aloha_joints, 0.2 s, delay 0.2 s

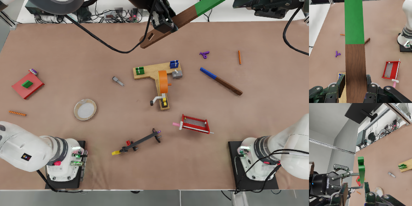R joints 50 -53 -1 -135 9 145 56, 278 -163 701, 48 74 -47, 12 -58 -80, 29. L joints -27 -12 -28 -97 -18 121 35, 309 -26 613, 18 -56 -81, -98 -15 -12, 39. Camera -53 19 934, 35 1 -94, 0 -100 -1
[-0.478, -0.209, -0.488, -1.692, -0.315, 2.117, 0.605, 0.45, 0.881, -0.927, -0.010, -2.353, 0.155, 2.526, 0.972, 0.34]

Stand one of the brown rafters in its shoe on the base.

[-0.482, -0.172, -0.494, -1.626, -0.306, 2.083, 0.624, 0.00, 0.894, -0.928, -0.013, -2.373, 0.152, 2.565, 0.947, 0.35]
